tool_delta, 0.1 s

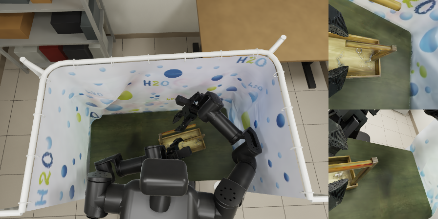R 73 1224 302, -56 71 -42, -13 43 89, 56. L 137 1328 213, 49 76 42, 35 27 -90, 57. Camera 1506, 1 95 32, 100 -1 0

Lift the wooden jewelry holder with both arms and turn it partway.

R502503501504499498499 L506499506503499507499
